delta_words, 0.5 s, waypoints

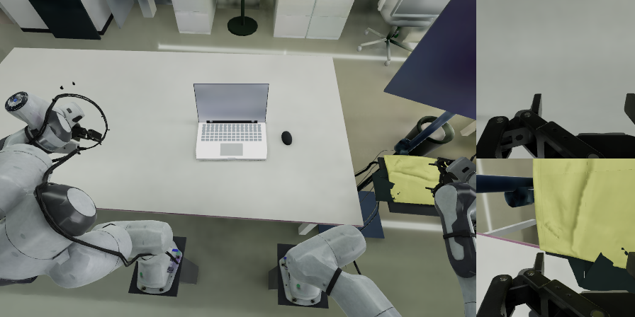R 748 848 398, 5 84 54, -9 54 -83, 88. L -619 833 556, 2 97 26, -100 0 7, 88. Camera 1129, 0 87 49, 100 0 0

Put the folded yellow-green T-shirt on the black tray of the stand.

R left 19 up 27 near 2 tipaway 3 open 1 L tipaway 0 open 1
